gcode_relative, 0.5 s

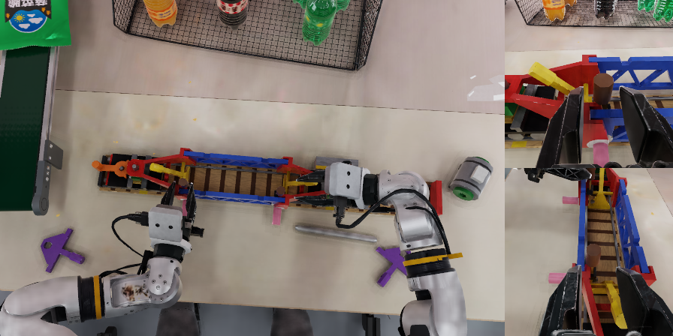R 305 -108 111, 7 87 -48, 100 -5 6, 25. L 303 99 88, 97 -7 -23, -8 -100 0, 26. Camera 139 -29 850, 26 1 -97, 3 -100 0

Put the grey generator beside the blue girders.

T1 G91 G1 X0.0 Y0.0 Z0.0 A0.0 B0.0 C0.0 S25.5
T2 G91 G1 X-12.1 Y1.1 Z4.0 A0.0 B0.0 C0.0 S26.4
